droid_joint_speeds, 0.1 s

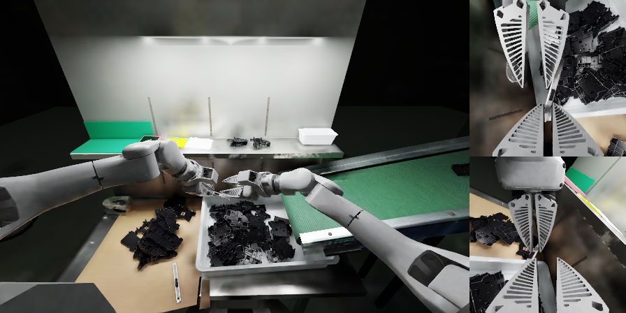R joints -63 -31 -35 -94 -10 -6 39, 375 58 257, 50 74 -46, 80 -18 57, 34. L joints 35 56 65 -113 12 34 -49, 371 119 239, 49 -29 -82, -82 16 -55, 14. Base. Camera -233 23 759, 86 -1 -51, 0 -100 0

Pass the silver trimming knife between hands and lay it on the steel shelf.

[0.01, 0.00, 0.01, 0.00, 0.01, 0.01, 0.00, 1.00, 0.00, -0.01, 0.00, 0.01, 0.00, 0.00, 0.01, 1.00, 0.000, 0.000, 0.00]
